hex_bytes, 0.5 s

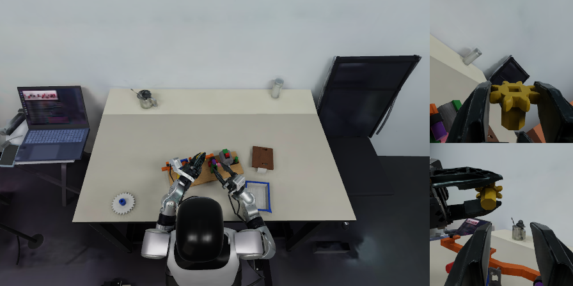R 34 880 496, -67 -39 63, 70 -5 71, 33. L -33 844 530, 51 -20 84, 46 -76 -46, 35. Camera 1068, 2 82 57, 100 -2 0

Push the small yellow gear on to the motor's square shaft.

82278889D87287B7F9946800800800800800800FFF
